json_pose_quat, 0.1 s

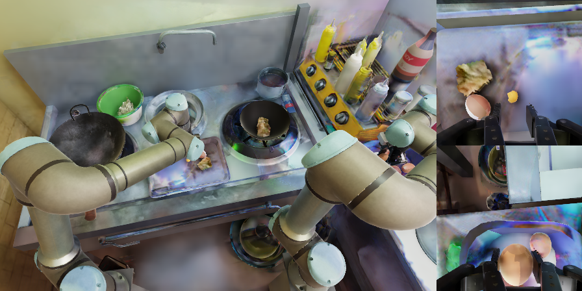R 359 -731 189, 0 -1 -100, 100 1 0, 42. L 542 63 106, 0 1 -100, -7 100 1, 34. Camera -121 -46 1085, 56 -3 -83, -9 -100 -2
{"right": {"position": [0.359, -0.731, 0.189], "rotation": [0.003, 0.704, 0.710, -0.001], "gripper": 0.042}, "left": {"position": [0.542, 0.063, 0.106], "rotation": [0.001, -0.034, 0.999, 0.003], "gripper": 0.034}}

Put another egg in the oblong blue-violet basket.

{"right": {"position": [0.353, -0.758, 0.141], "rotation": [0.002, 0.708, 0.706, -0.001], "gripper": 0.039}, "left": {"position": [0.542, 0.063, 0.105], "rotation": [0.000, -0.034, 0.999, 0.003]}}
